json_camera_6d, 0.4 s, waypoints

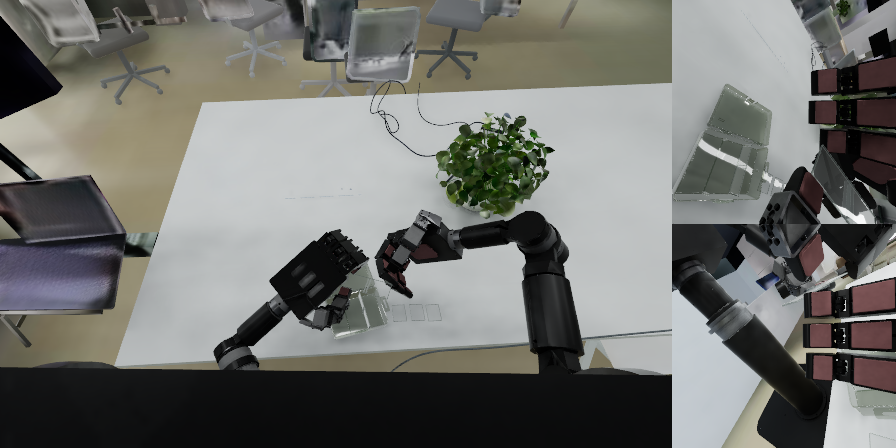R 121 124 750, -99 -3 -12, -11 76 65, 27, tips -21 93 159, -34 117 146, -39 139 124, -37 159 99. L 33 131 774, 94 29 17, -19 88 -44, 33, tips -22 -99 155, -25 -140 155, -39 -150 124, -39 -169 98. Base. Camera 948, -2 -57 -82
{"right": {"position": [0.121, 0.124, 0.750], "rotation": [-0.069, -0.653, 0.754, -0.105, 0.757, 0.645], "gripper": 0.027, "thumb": [-0.021, 0.093, 0.159], "index": [-0.034, 0.117, 0.146], "middle": [-0.039, 0.139, 0.124], "ring": [-0.037, 0.159, 0.099]}, "left": {"position": [0.033, 0.131, 0.774], "rotation": [0.280, -0.379, -0.882, -0.189, 0.879, -0.438], "gripper": 0.033, "thumb": [-0.022, -0.099, 0.155], "index": [-0.025, -0.140, 0.155], "middle": [-0.039, -0.150, 0.124], "ring": [-0.039, -0.169, 0.098]}, "base": [0.000, 0.000, 0.000]}

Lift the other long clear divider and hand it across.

{"right": {"position": [0.120, 0.124, 0.750], "rotation": [-0.070, -0.653, 0.754, -0.105, 0.757, 0.645], "gripper": 0.027, "thumb": [-0.021, 0.093, 0.159], "index": [-0.034, 0.116, 0.146], "middle": [-0.039, 0.139, 0.124], "ring": [-0.037, 0.159, 0.099]}, "left": {"position": [0.033, 0.133, 0.773], "rotation": [0.279, -0.382, -0.881, -0.191, 0.877, -0.440], "gripper": 0.032, "thumb": [-0.022, -0.099, 0.156], "index": [-0.025, -0.140, 0.156], "middle": [-0.038, -0.150, 0.124], "ring": [-0.039, -0.169, 0.098]}, "base": [0.000, 0.000, 0.000]}
